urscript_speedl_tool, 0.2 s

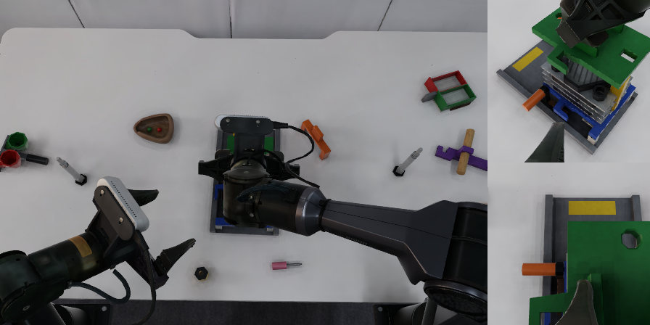R 11 663 281, 3 82 57, 100 0 -4, 62. L -117 599 152, 64 58 50, 63 -3 -78, 93. Camera 858, 0 92 38, 100 0 0

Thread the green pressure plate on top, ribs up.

speedl(in_tool([-0.010, 0.002, 0.016, 0.00, 0.00, 0.00]), a=5) # right
rq_move(203) # right
speedl(in_tool([0.000, 0.000, 0.000, 0.00, 0.00, 0.00]), a=5) # left
rq_move(15) # left
